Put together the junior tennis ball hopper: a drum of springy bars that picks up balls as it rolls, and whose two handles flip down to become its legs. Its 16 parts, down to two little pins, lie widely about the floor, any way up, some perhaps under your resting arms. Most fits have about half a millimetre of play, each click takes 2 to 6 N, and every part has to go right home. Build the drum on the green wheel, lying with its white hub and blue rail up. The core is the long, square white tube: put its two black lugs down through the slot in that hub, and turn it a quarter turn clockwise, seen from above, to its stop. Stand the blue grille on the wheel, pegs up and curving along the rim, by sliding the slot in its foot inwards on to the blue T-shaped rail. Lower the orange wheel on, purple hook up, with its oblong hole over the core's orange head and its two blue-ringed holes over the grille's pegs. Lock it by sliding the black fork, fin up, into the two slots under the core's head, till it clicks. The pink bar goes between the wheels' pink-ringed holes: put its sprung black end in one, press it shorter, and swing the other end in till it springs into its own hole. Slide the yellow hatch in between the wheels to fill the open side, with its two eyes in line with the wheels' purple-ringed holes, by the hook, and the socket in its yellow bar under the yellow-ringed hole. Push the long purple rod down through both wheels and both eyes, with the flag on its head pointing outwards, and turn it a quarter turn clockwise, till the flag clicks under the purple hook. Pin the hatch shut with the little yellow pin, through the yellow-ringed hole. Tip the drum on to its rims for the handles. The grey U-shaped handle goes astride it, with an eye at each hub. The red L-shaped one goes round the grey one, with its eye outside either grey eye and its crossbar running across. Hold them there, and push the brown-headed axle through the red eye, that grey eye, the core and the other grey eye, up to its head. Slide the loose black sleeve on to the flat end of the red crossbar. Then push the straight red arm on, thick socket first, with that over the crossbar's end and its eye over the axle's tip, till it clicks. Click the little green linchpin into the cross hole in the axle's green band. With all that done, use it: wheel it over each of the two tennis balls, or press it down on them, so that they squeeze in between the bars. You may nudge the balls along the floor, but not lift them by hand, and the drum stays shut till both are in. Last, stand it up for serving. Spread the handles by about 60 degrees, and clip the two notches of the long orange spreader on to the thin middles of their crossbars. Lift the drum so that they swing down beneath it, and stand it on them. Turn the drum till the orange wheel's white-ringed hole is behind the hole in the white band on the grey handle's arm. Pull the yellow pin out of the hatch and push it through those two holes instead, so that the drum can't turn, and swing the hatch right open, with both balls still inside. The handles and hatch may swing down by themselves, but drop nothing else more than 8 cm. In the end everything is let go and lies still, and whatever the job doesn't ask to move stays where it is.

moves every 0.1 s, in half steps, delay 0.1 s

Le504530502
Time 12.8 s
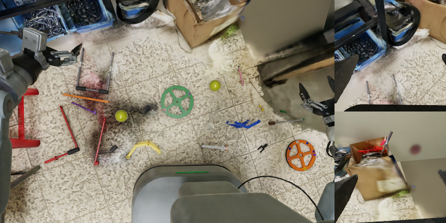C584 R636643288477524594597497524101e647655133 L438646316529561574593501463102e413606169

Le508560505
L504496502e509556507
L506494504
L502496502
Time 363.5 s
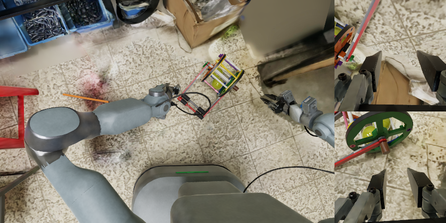C584 R633719280472582550585497553028e691604181 L525739297531585542405522524046e440614239

R389556459505524508500 L381524482510546529500
R387556459500524500500e477602514 L375524482508546531500
R387556459493526491500e460624525 L377524484504546530500
R378546470493516487500 L375526486499544534500
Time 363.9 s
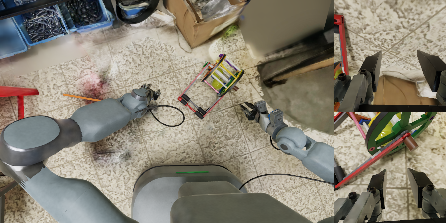C584 R615730273483582555593495536028e686621182 L504743293528588538416503554046e433607234

R382546472491508483500 L375524488497544536500e489474491
R390550473488496479500 L377522488495544536500e492476495
R392552475484488477500e412598577 L373522486495542536500
R403554478490474475500e426562592 L375522486491540539500
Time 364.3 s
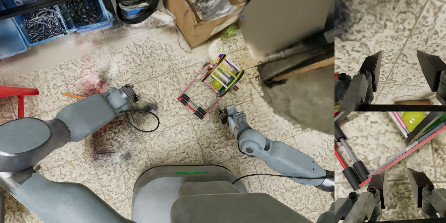C584 R592741267497588548593485534028e671648190 L479748290516595528441486579046e432602234

R409554481496460476500 L377522484487538541500
R422562472496454474500 L382520491487538541500
R420560471496450476500e435494631 L377522488485538541500
R441552485498458478500e440484622 L377522486483536543500
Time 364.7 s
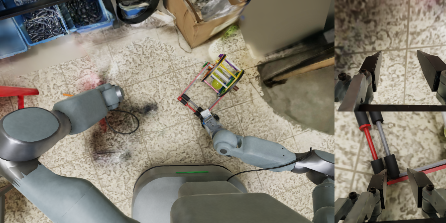C584 R572753261499590543575472560028e657658207 L455753286494598518472481594046e437598240

R458544497501468482500 L373520488482534545500e543514538
R484534503501484490500 L377520486482534545500e547524538
R499526508e479484542 L377522480480530547500
R507518513e484476545 L395524484483526539500
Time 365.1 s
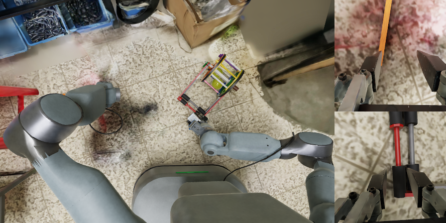C584 R564761259500591542560466572028e647656223 L430757283467594510502490599046e446601247

R503512512 L410524491487522531500
R502508506 L440524495495510518500
Re487482531 L472524500498502506500
Re485474541 L484518505
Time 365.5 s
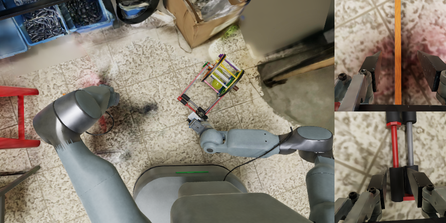C584 R565763261500591543560466572028e645653229 L415763281452587508515499599046e453609251

R500498506 L490514505
L496508504
Re495492510 L500504502
Re495490514 L502500504
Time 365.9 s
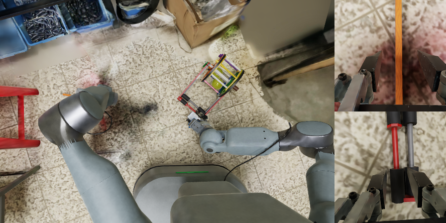C584 R564763261500590543560466572028e643651233 L413765281452587508515500599046e454613251

hold
hold
hold
hold
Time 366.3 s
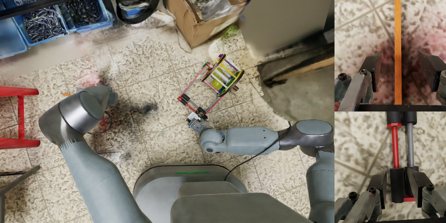C584 R565763261500590543560466572028e643650234 L413765282452587508515500599046e454613251

hold
hold
hold
R501526512500500500494 L488526501502500500477
